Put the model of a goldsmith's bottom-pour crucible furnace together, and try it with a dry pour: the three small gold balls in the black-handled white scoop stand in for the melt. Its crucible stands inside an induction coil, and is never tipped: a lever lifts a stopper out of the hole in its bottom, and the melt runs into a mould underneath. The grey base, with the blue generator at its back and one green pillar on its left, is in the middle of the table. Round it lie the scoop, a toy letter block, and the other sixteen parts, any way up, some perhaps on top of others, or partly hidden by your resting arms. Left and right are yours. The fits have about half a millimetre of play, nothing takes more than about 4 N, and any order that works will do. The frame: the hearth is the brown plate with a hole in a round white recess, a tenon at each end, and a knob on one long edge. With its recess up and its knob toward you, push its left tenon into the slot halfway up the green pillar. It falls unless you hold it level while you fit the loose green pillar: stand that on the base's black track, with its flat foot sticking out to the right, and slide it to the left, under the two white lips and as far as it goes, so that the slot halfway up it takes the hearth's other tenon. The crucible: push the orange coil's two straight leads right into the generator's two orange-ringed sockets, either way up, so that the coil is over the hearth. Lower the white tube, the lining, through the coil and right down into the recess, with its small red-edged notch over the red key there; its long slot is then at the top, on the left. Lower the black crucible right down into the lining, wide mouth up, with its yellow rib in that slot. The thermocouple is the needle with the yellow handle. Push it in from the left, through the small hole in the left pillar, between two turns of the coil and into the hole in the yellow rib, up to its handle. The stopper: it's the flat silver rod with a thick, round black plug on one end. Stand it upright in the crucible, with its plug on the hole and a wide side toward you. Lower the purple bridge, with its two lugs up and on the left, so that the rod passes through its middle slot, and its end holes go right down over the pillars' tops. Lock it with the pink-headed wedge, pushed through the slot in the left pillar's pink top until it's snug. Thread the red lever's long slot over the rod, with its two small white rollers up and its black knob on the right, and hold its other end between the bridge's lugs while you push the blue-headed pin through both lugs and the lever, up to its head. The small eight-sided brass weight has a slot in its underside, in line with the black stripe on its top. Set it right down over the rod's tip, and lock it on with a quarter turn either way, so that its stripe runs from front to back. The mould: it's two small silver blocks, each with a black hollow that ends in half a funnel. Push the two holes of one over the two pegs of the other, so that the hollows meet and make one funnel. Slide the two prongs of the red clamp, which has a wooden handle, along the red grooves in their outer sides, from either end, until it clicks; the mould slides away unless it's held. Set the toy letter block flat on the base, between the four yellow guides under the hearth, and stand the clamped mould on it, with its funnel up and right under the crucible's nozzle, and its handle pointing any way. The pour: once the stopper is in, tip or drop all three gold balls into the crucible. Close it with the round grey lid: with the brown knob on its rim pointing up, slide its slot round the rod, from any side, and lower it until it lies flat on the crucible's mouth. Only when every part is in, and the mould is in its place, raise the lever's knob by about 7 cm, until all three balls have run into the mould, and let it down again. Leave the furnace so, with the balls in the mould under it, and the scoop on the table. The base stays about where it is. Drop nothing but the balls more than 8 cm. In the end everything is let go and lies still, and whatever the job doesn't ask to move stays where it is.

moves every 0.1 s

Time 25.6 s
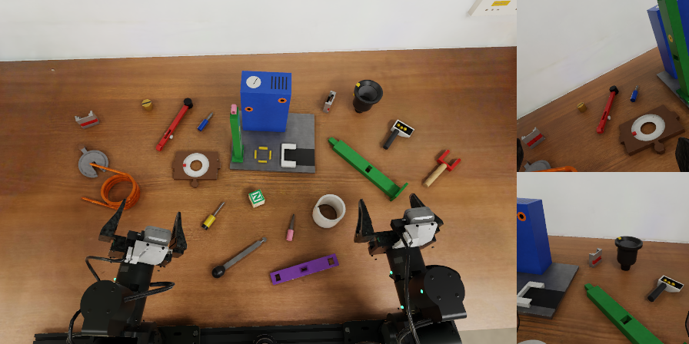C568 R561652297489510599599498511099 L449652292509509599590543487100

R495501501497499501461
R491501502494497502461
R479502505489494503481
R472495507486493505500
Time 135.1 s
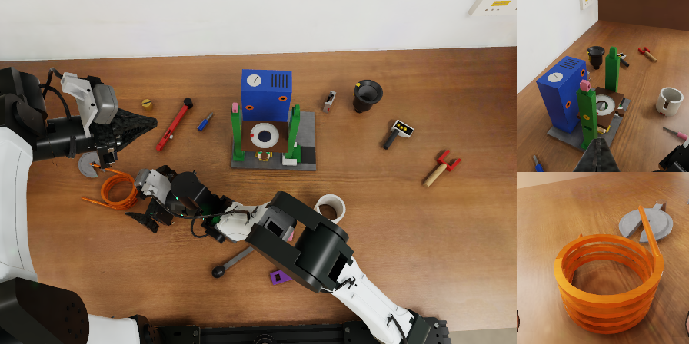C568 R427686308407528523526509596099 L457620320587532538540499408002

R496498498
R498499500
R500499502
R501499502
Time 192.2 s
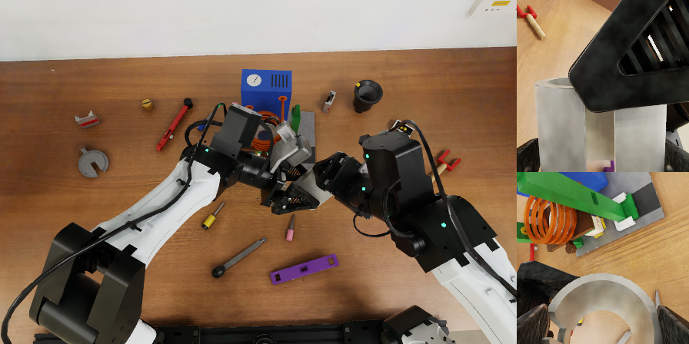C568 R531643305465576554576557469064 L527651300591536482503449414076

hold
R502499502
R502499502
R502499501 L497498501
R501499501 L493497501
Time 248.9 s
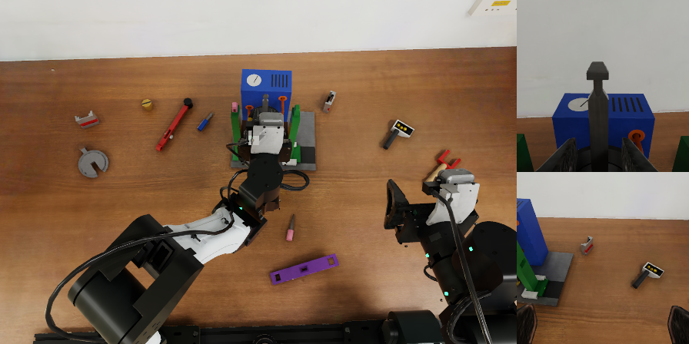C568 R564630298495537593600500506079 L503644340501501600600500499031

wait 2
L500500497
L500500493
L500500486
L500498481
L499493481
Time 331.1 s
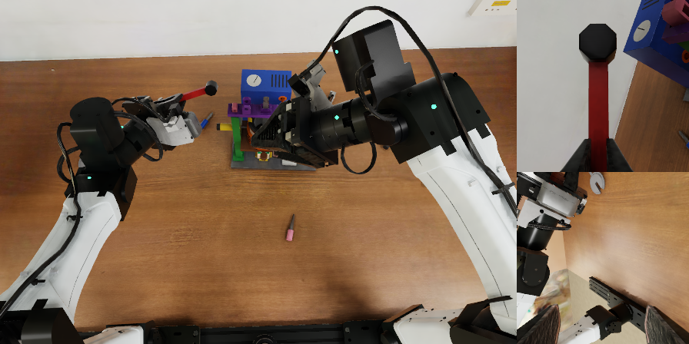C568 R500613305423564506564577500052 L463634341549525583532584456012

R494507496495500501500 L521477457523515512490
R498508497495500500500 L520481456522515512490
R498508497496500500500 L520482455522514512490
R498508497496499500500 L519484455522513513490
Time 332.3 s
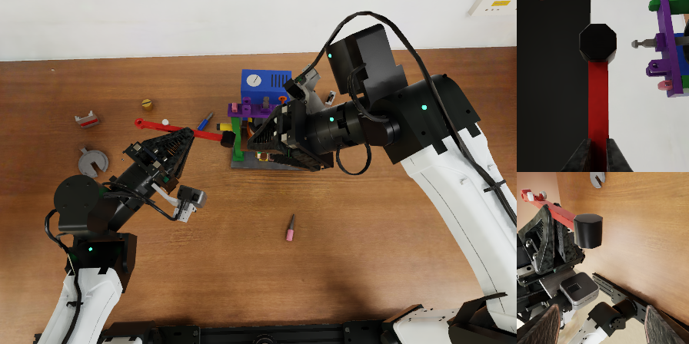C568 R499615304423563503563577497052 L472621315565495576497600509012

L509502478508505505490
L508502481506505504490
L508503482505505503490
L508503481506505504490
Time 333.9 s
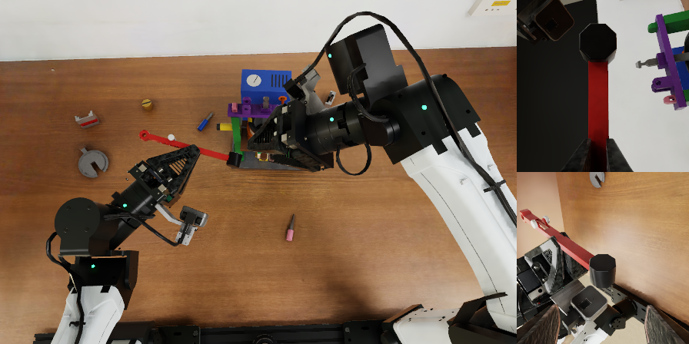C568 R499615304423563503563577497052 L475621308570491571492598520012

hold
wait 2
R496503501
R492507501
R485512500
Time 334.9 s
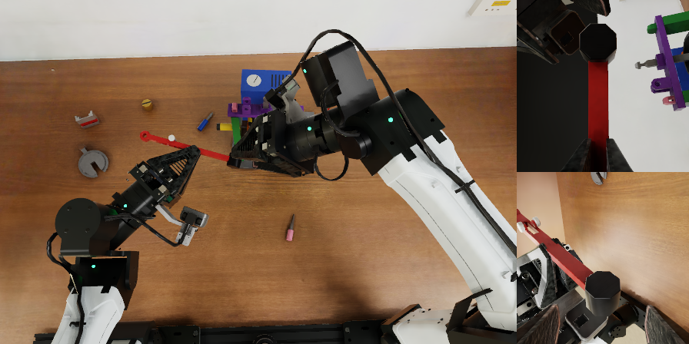C568 R493621304422562502562578498052 L475621308570491571492598520012

R493506502500503499500
R494504501
R493503502
R493505502
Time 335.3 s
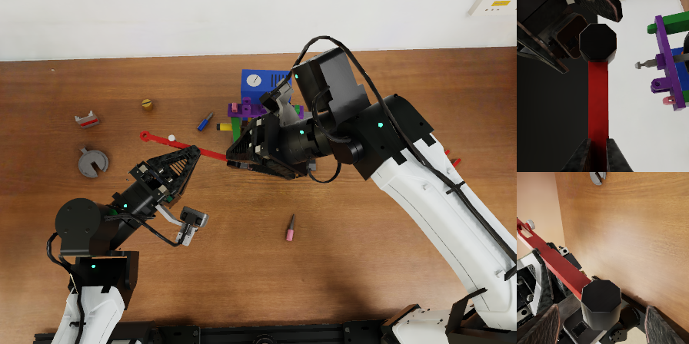C568 R490623303422563502562578498052 L475621308570491571492598520012

R495504502
R496504502
R496503503
R496503503
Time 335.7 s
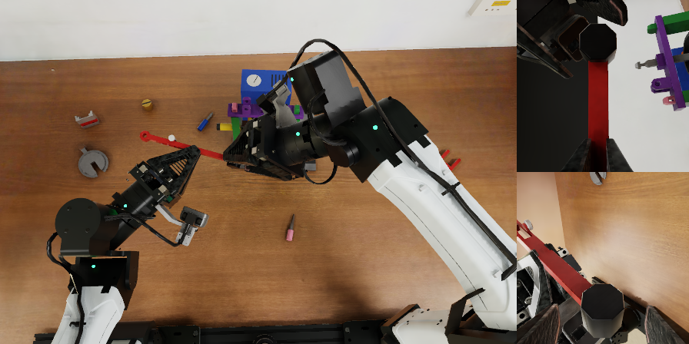C568 R489623303422563502563578498052 L475621308570491571492598520012

R497502503
R498502503
R498502503
R499502503
R499501503
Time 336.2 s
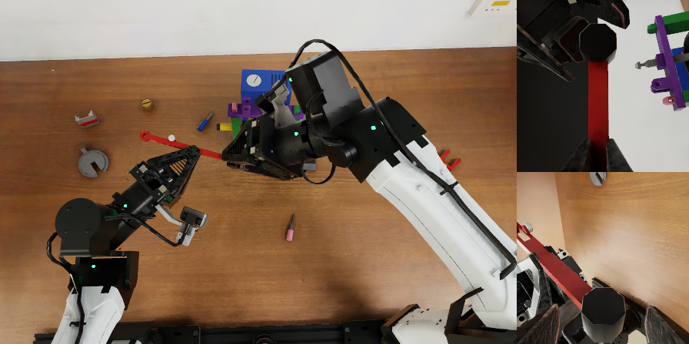C568 R489624304422563503563578497052 L475621308570491571492598520012

R499502502500502499460
R499501502501501500460
R500501501500501500469
R500501500500501500478
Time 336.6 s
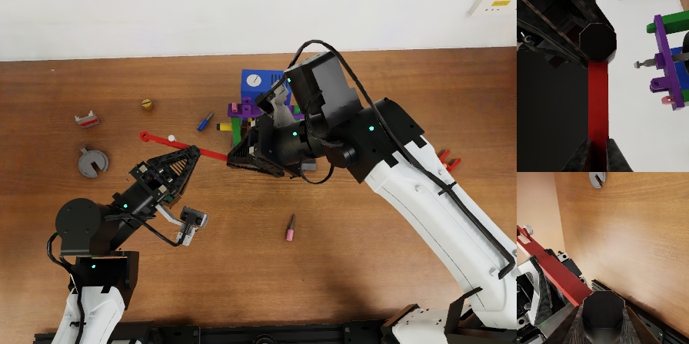C568 R489624304422563504563578497023 L475621308570491571492598520012

R500500500500501500478
R501500500500501500478
hold
hold
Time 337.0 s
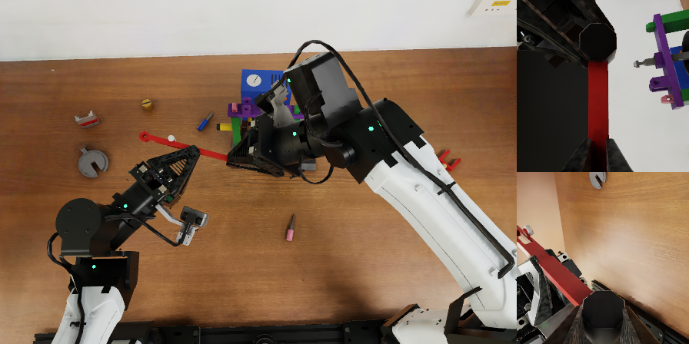C568 R489624304422563504563578497023 L475622308570491571492598520012

L500498500
L500498500
L500498500
L500498500
hold
hold
hold
L500498500
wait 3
L500498500501500500514
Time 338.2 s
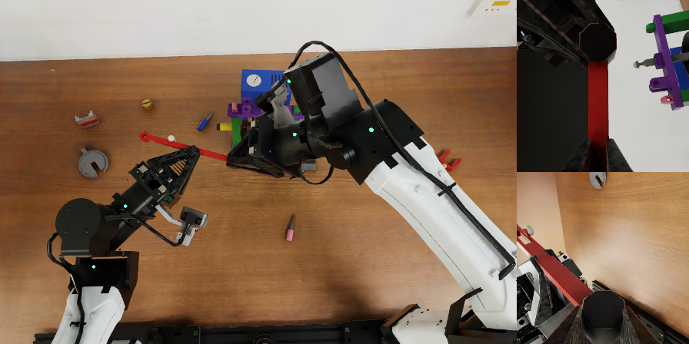C568 R489624304422563504562578497022 L475622308570491571492598520012

L500498500501500500512
L500498500500500500509
R500497500
R500497500
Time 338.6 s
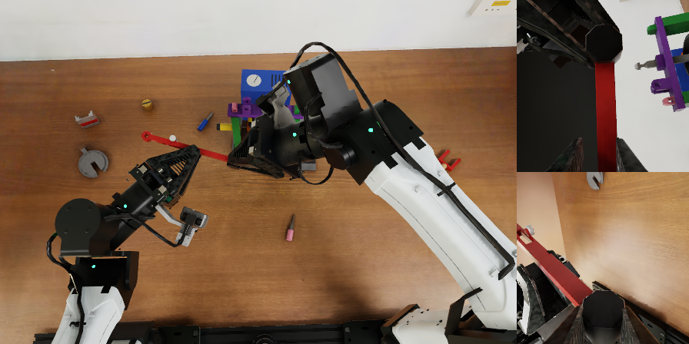C568 R489625304423563505563577495022 L475621308571491570492598520023

R500497500
R500497500 L494500498
R499498500 L489501494
R502498505505498501490 L481502484
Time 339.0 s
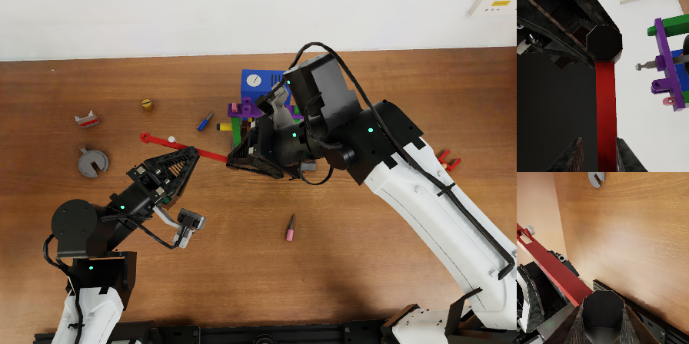C568 R488624303422562503562578496022 L473621306571491569492597521023

R506498511508499501490 L473505475
R507500512507501499490 L479508478
R513503521513501499490 L486513480496500499500
R517500527519500501490 L489522482493502498500
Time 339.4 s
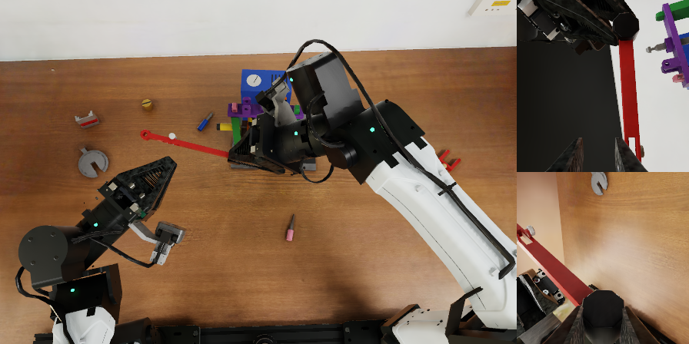C568 R490625307422562508562578504022 L466617300569488571489596526023

R522499531524499502490 L491523487492501498500
R524496530526498501490 L497521493492502497500
R524493527528497500490 L500519497493502497500
R525493526528497499490 L499519500493500496500
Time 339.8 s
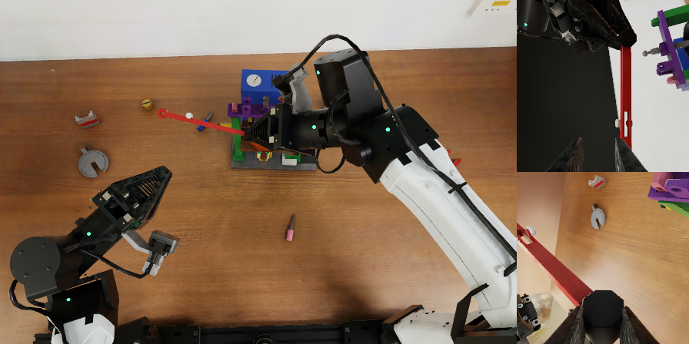C568 R496625317421556523561576524022 L465618297571489570489596526023

R526494524528498498490 L498519501493500496500
R527494524528498497490 L498518502493499497500
R528494522528499495490 L498513501495499498500
R529493522528499494490 L499508501497499498500
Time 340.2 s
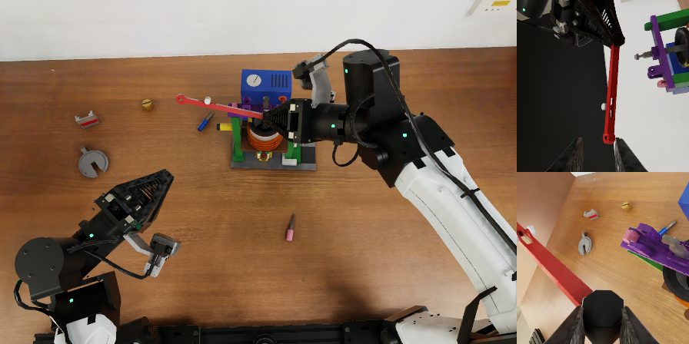C568 R504624325422549538562564545022 L465621297571490570491597522023

R530493520527499493490 L499505501
R531492519527500493490 L499502501
R531493517527500492490
R531493516527501491490
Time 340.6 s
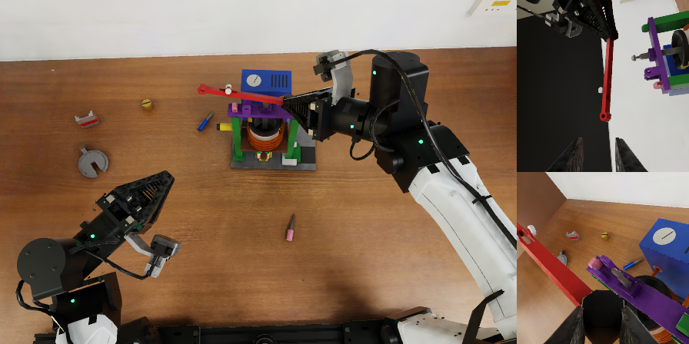C568 R512623331424543550565548558022 L465622297571490570492597521023

R531492514526501490490
R532493513526502490490
R531492511525502489490
R530493509523502489490
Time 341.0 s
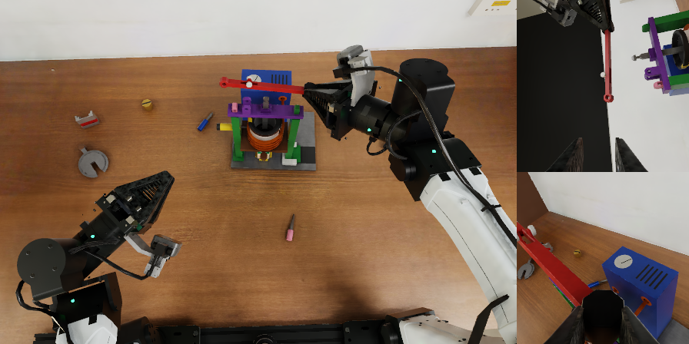C568 R522621337430533563570522567022 L465622297571490570492597521023

R527493507520502490490
R525494506519503490490
R519496503514502492490
R514497502509501495490
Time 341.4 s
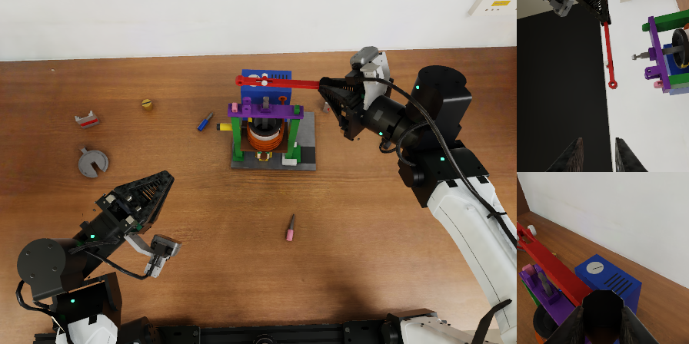C568 R528620338433528569573504568022 L464622297570490570492597521023

R509502501506501497490
R506505501504501499490
R505508500
R504506500
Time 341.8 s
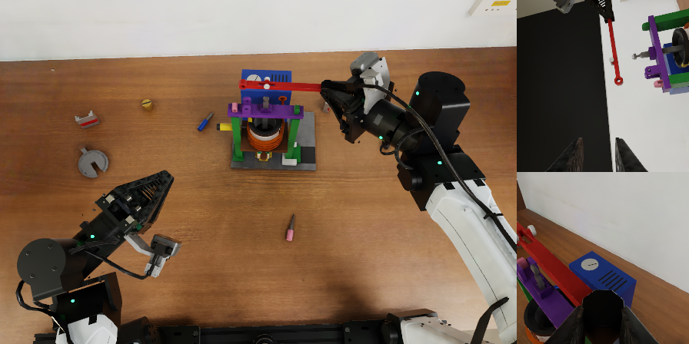C568 R529623339434527570573501568022 L464622297570490570492597521023

R504506501
R504507501
R504508501
R504507501
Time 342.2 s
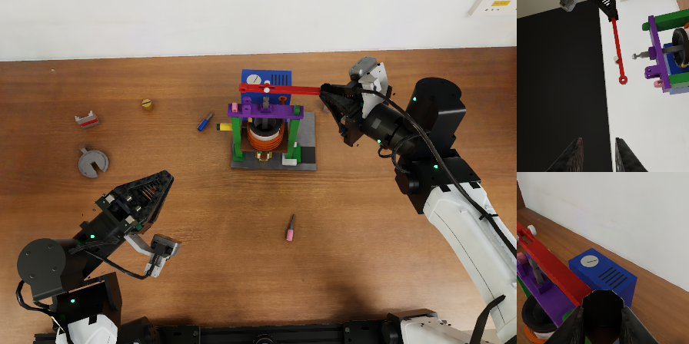C568 R529625338434527570573501568022 L464622297570490570492597521023

R504504501
R504502502
R504500502
R504500502
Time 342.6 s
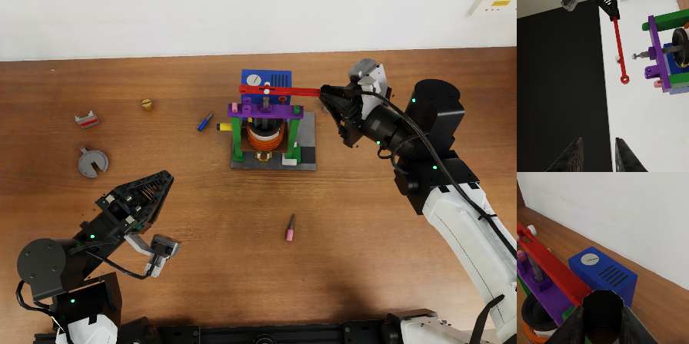C568 R529625338434527570573501568022 L464622297570490570492597521023

R504500502
R504501502
R503501501
R501502501
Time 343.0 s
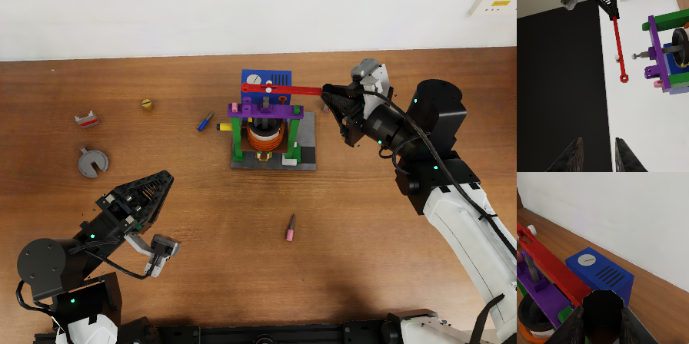C568 R530625339435526571573500568021 L464622297570490570492597521023

hold
hold
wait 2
R500504500500499500490
R500507500500498500490
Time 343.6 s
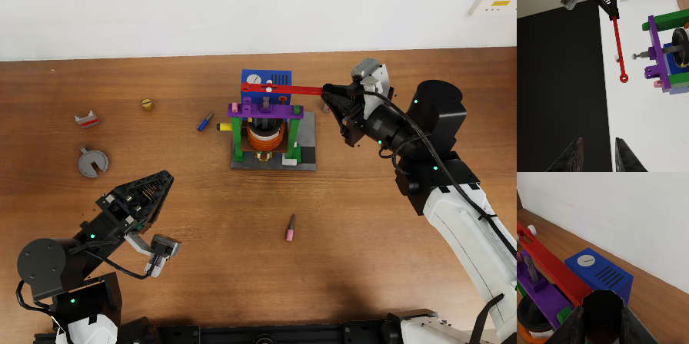C568 R530625339435526571574499568021 L464622297570490570492597521023

R500510500500497500490
R499512500500495500490
R498510499499496500490
R497508498499496500490
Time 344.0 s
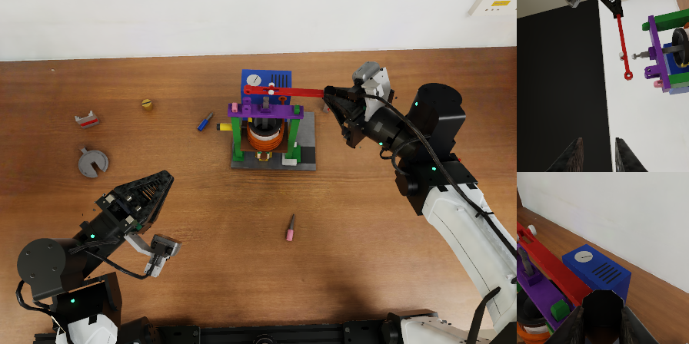C568 R531628339434525571573499568021 L464622297570490570492597521023

R496504498499497500490
R496503499499497500490
R497503499
R497503499
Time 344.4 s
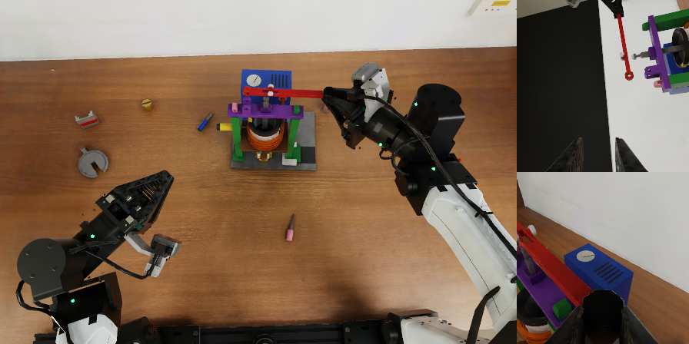C568 R531628339433525570572499569021 L464622297570490570492597521023

R497502499
R498501500
hold
hold
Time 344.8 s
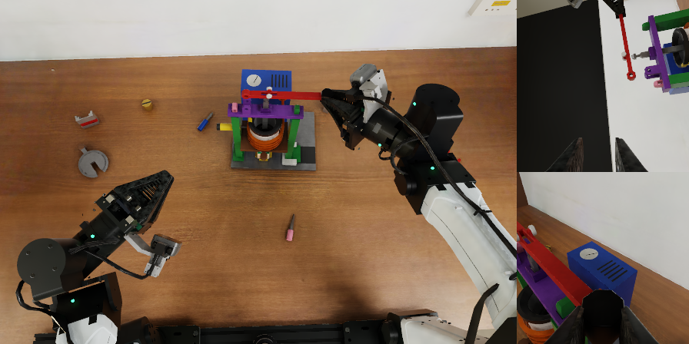C568 R530629339432526569571500570021 L464622297570490570492597521023

hold
R500498500
R500497500
R500497501
R500497501
R500497501
R500497501
R500500501
R500502501
R500504501
R500507500
R500507500
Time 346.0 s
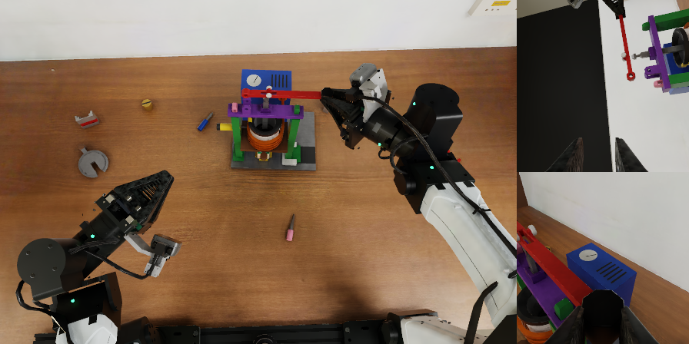C568 R530628339432525569571499570021 L464622297570490570492597521023

R500508499
R500509498
R500509498
R500509498
R500509498
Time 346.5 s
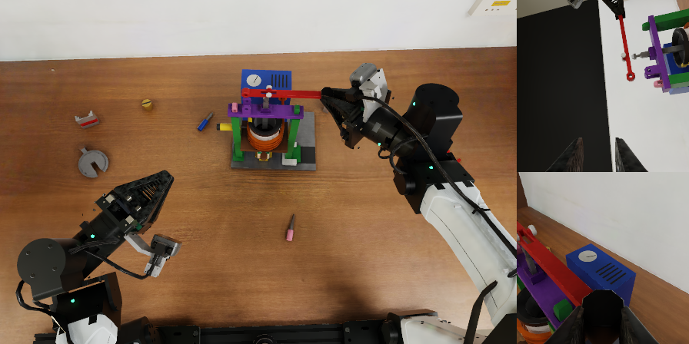C568 R530629339432525569571499570021 L464622297570490570492597521023

R500509498
R500506499
R500503500
hold
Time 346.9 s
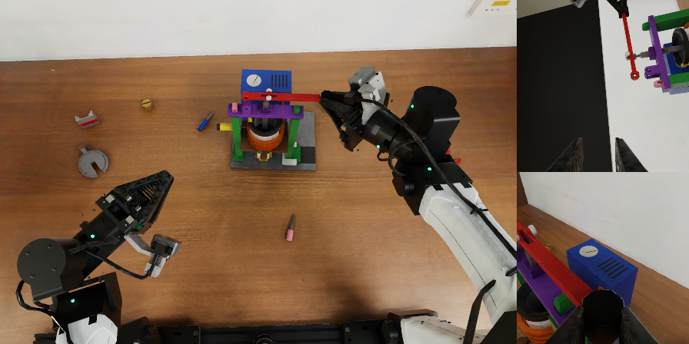C568 R530630339432526569571500570021 L464622297570490570492597521023

hold
R500503500
R500504500
R500507500
R500509500
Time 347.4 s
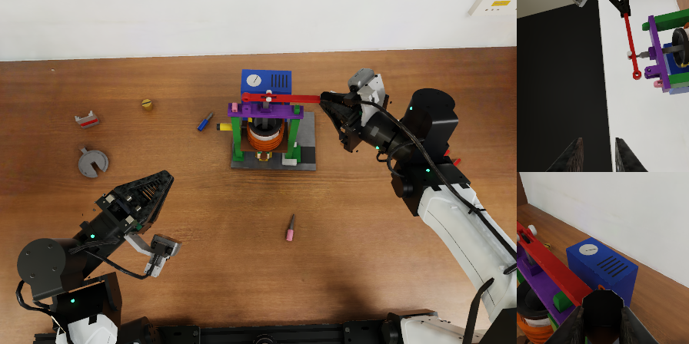C568 R530632339432525569571499570021 L464622297570490570492597521023

R500508500
R500507500
R500505500
R500503500
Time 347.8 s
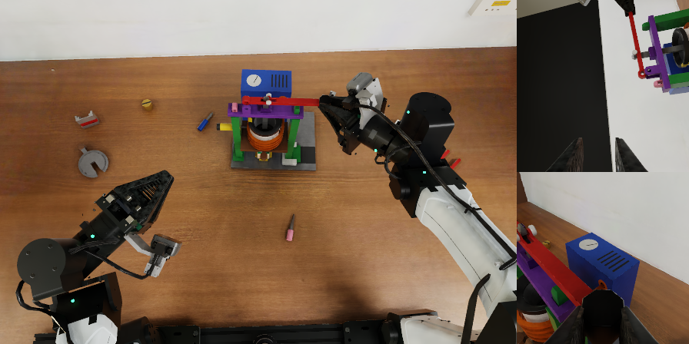C568 R530634339432525569571499571021 L464622297570490570492597521023

hold
hold
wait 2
R500502500
R500505500
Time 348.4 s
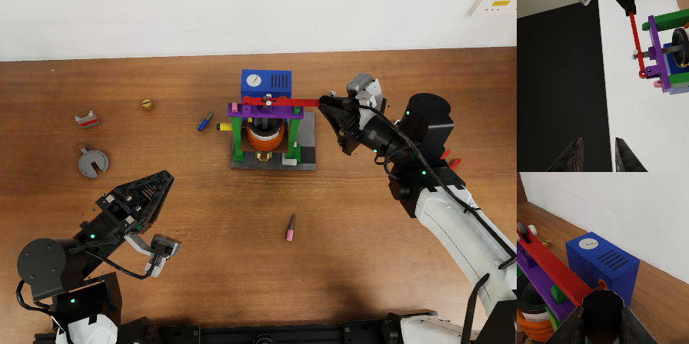C568 R530634339432525569571499571021 L464622297570490570492597521023

R500508500
R500509500
R500506500
R500503500
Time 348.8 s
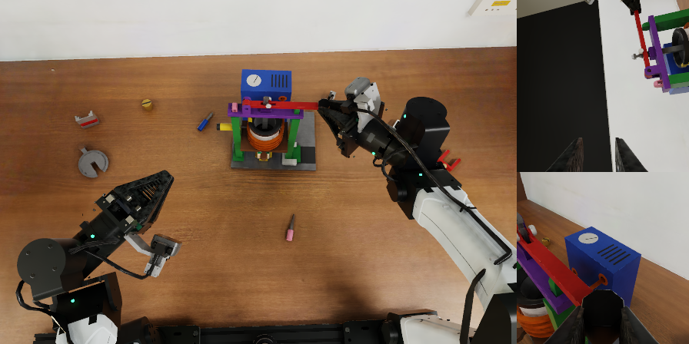C568 R530637338432526569571500571021 L464622297570490570492597521023

hold
hold
hold
L500498504497500499519
L500497508495500497519
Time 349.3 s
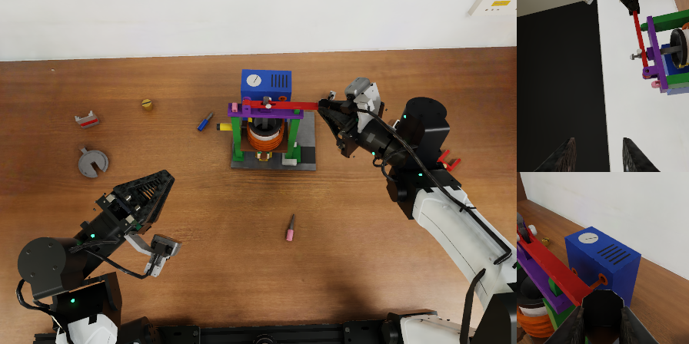C568 R530637338432526569571500571021 L464623297570491571493598518037

L497493519490498493510
L493485527486496491500
L492481533484495489500
L492479535485494488500
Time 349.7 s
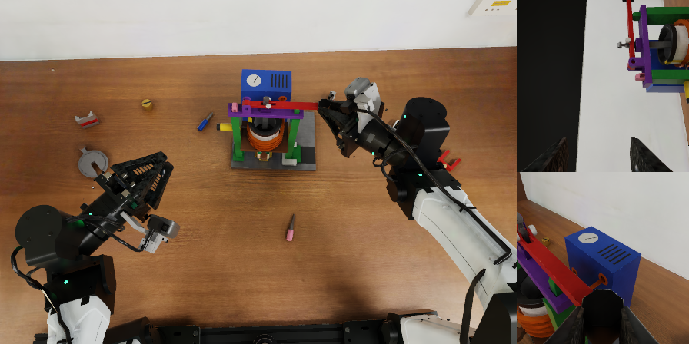C568 R530637338432526569571500570021 L462624306567499574503600498042

L493483536483494488500
L493485536482494488500
L494487536483493488500
L495488535483493488500
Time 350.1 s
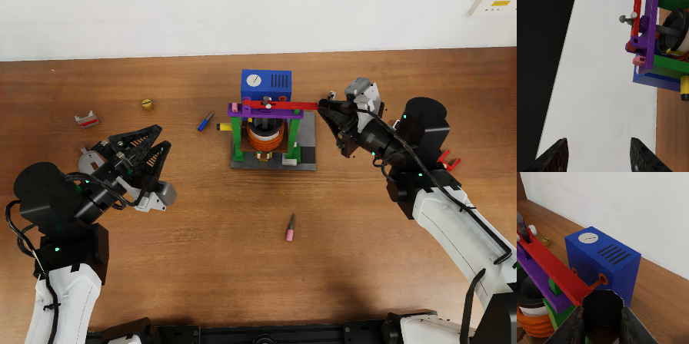C568 R530637338432526569571500570021 L459625317562509578517595475042

L496492535482492489500
L496492536482492489500
L496494536482492490500
L497496535482491490500
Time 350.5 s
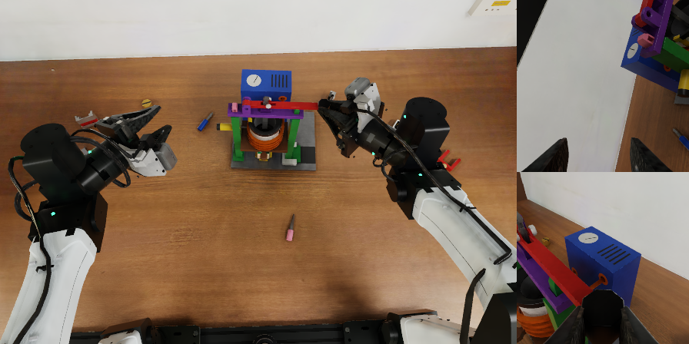C568 R530637338432526569571500570021 L457628328557522579530584455042

L498499534482491491500
L499500534482491491500
L499502534482490492500
L500504533482490492500
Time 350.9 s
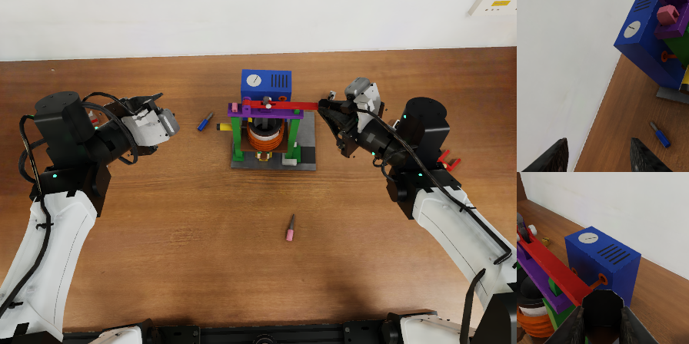C568 R530637338432526569571500570021 L456634338552537577542567439042

L501506531482490493500
L502508530482489493500
L503510529482489494500
L504511529482489495500
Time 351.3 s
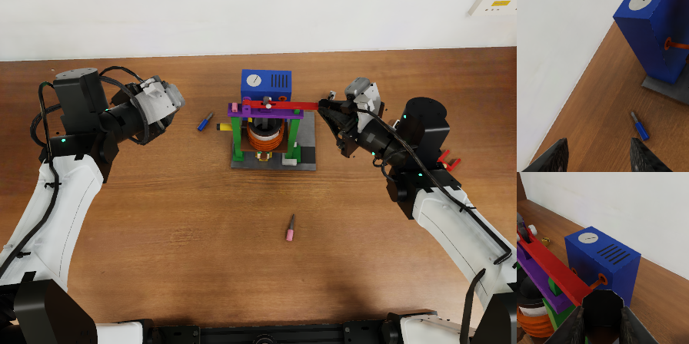C568 R531637338432526569571500570021 L456642346547553571553547430042

L504513527482488496500
L504514526482488497500
L505516524482488498500
L505517523482487498500
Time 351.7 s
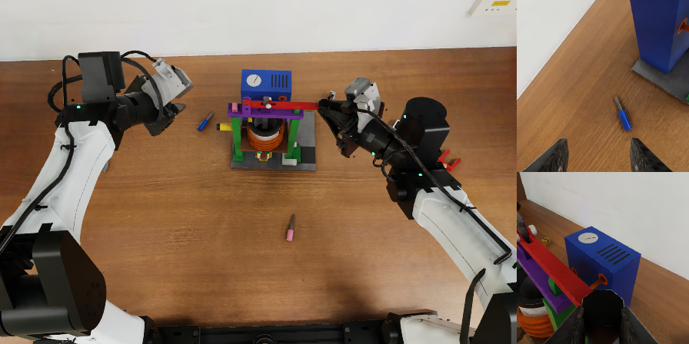C568 R531637338432526569571500570021 L456652352540569560563527427042

L506519521483487500500
L506521519483487500500
L506522517483486502500
L506524515483486503500
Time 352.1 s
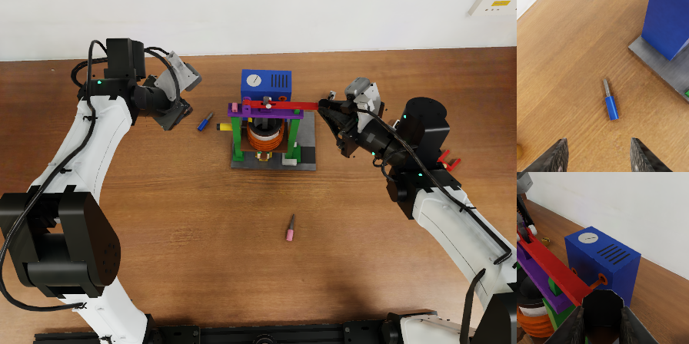C568 R531637338432526569571500570021 L457663355532583547572511432042

L506524513483486504500
L506525511483486505500
L506525509484486506500
L506523508487488507500
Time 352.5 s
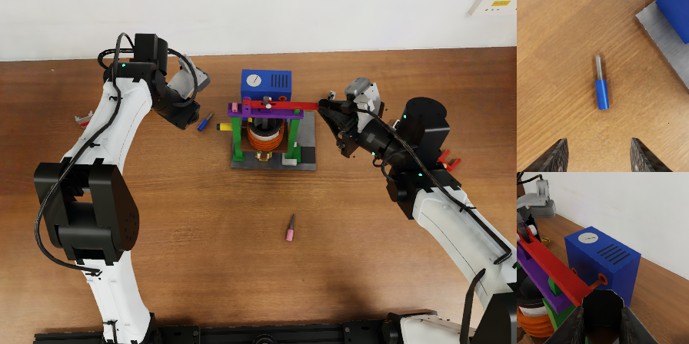C568 R531637338432526569571500570021 L458674356521593529580500441042

L505515507492491505500
L505511508496493504500
L505508508498495503500
L506508508499497502500
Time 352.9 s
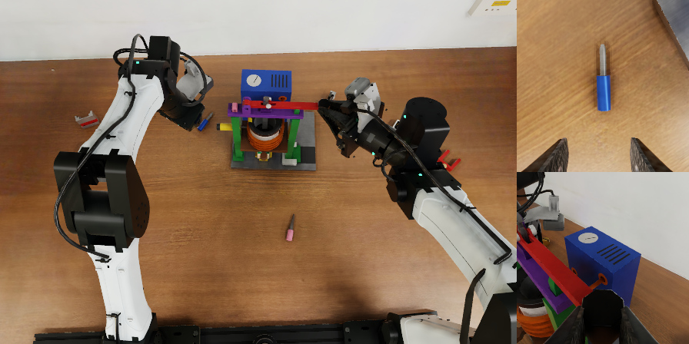C568 R531637338432526569571500570021 L458680356515596523585500447042

L507508506499498502500
L507506506499499501500
L507502507
L507501507
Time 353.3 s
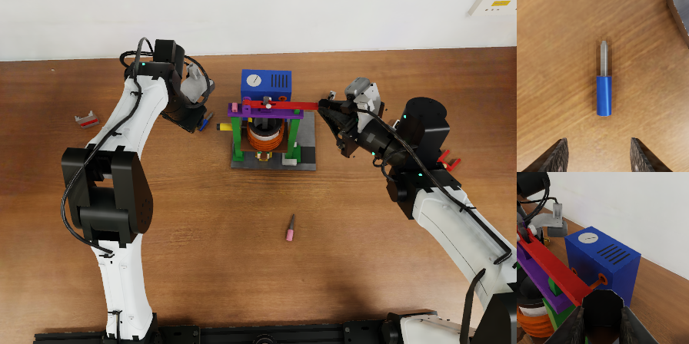C568 R531637338432526569571500570021 L459683356513597521586500449042

L508502507
L508504508
L508504508
L508501507
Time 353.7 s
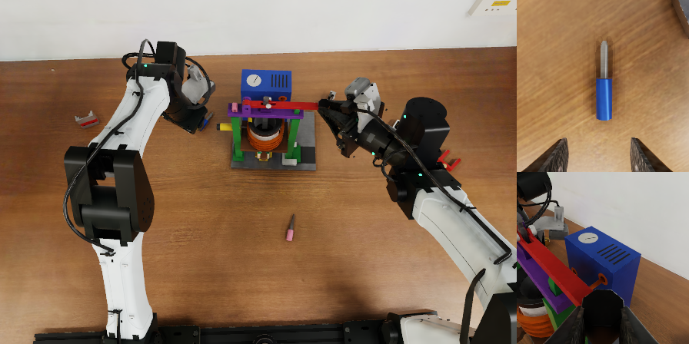C568 R531637338432526569571500570021 L459685357513597520586499449042

L508498507
L508497507
L508497507
L507497507
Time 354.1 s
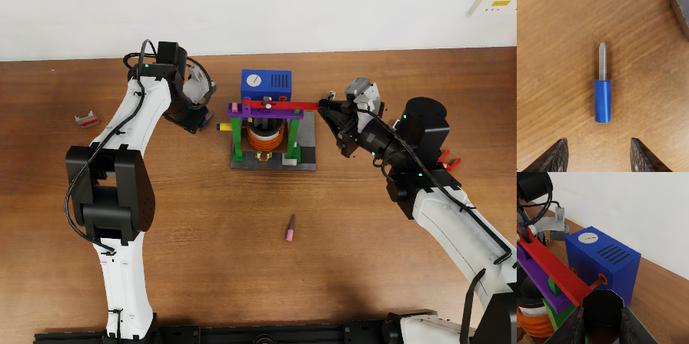C568 R531637338432526569571500570021 L459685357513597521586499449042

L506497506
L503498504
L501499503
hold
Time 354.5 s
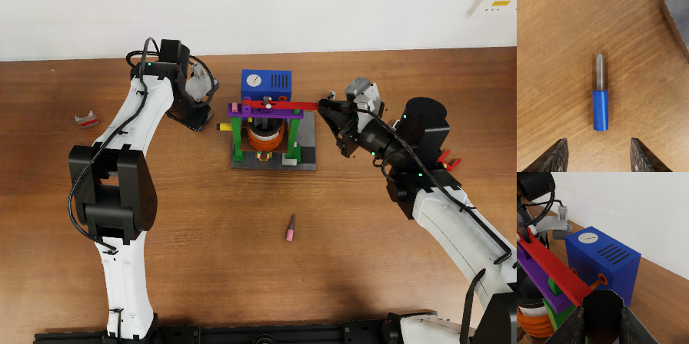C568 R531637338432526569571500570021 L461685358513597522585500448042

hold
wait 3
L501503501
L502507502
L503513503
